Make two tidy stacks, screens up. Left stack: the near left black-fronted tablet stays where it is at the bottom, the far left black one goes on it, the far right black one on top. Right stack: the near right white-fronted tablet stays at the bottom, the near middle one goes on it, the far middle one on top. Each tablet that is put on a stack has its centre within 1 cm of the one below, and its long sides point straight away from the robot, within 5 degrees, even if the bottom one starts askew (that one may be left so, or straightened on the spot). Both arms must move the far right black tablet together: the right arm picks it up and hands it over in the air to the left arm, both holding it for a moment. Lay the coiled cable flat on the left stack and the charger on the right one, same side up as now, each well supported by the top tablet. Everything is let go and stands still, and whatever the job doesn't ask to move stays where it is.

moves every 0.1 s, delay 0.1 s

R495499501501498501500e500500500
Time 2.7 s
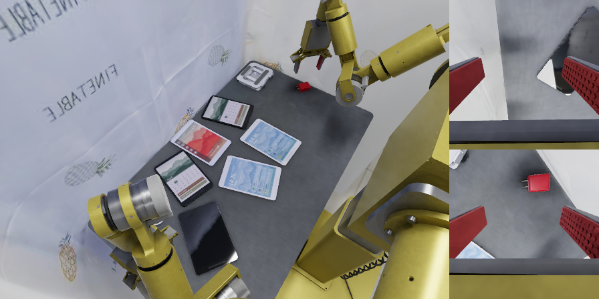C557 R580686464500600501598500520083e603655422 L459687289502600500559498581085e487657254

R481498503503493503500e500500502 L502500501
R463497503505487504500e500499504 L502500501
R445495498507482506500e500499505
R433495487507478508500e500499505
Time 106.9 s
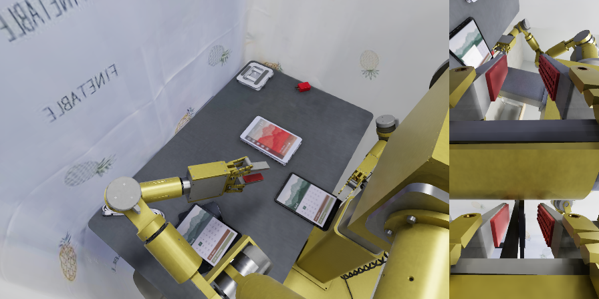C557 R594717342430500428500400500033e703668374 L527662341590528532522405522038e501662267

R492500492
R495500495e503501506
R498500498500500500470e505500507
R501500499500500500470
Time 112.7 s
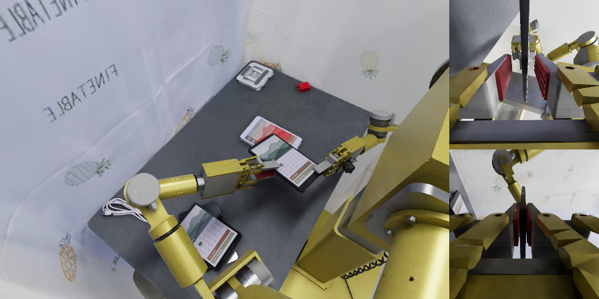C557 R564671345422470445521405522006e699669371 L535665345590528532522405522027e500665262

L503501500e497501494
L503501500e497500494
L502502500
hold
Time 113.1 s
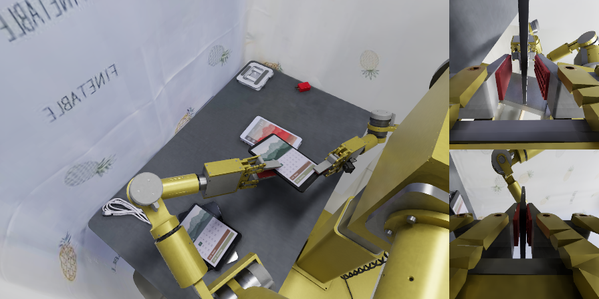C557 R564671345422470445521405522006e699669371 L536666345590528532522405522027e500665261

L501500500500500500473
L500500500500499500473
L500500500500500500484
L500500500500500500495
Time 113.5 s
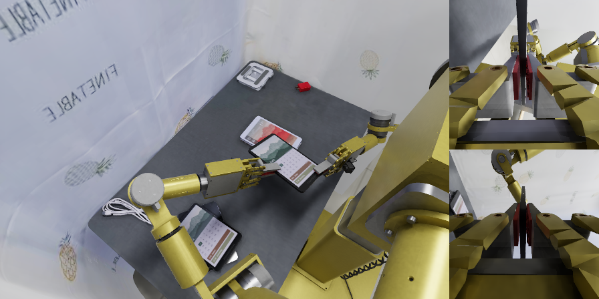C557 R565672345422470445521405522006e699669371 L537666345590528533521405522006e500665261

L500500500500500500494
L500500500500500500494
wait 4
R500500500500500500534
R500500500500500500534
R500500500500500500529
R500501500500500500510
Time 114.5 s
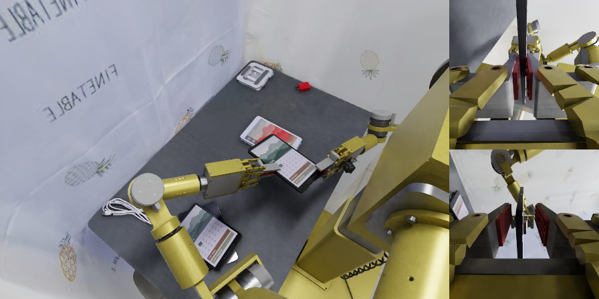C557 R565671345422470445521405522033e699669371 L536666345590528533522405522007e500665261

hold
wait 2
R504502503
R507503505
R505502504
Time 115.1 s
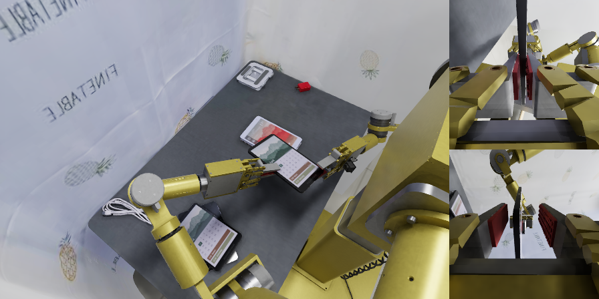C557 R565671346423469445522405522038e699669371 L536666345590528533522405522007e500665261

R505502504e508501514
R506503504e509501517
R506504503
R505503504
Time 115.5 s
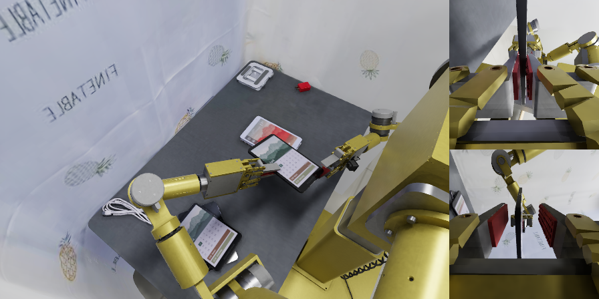C557 R568672348423469445522405522038e702669375 L536666345590528533522405522007e500665261

R505502504
R505502503
R504502503
R504502503
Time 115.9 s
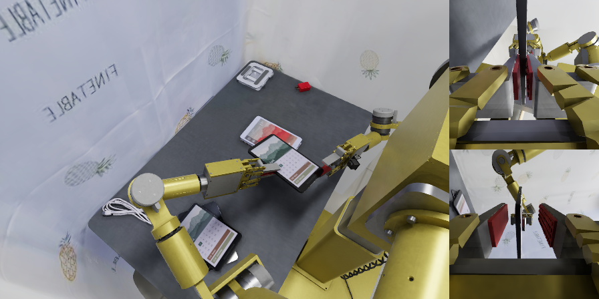C557 R570673349423469445522405522038e703669376 L536666345590528533522405522007e500665261

R504502502e505499507
R503502502e504500508
R503502502
R503501502
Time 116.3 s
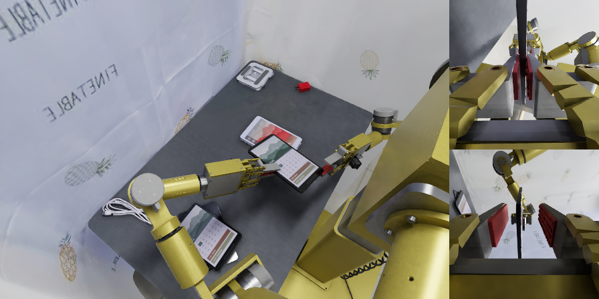C557 R572673350423469445522405522038e705669378 L536666345590528533522405522007e500665261

R502501501
R501501501
R502501501
R502501502
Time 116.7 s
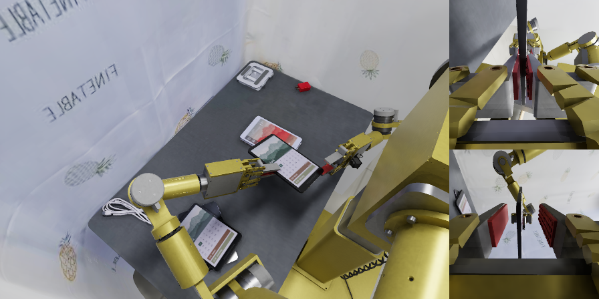C557 R572674351423469445522405522038e705668379 L536666345590528533522405522007e500665261

R502501502
R502501501
R501501501
R501501501e503500508
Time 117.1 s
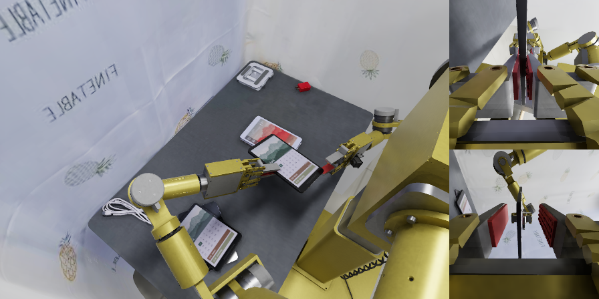C557 R573674351423469445522405522038e706668379 L536666345590528533522405522007e500665261

R502501502e504500508
R503502501
R502501501
R502501501
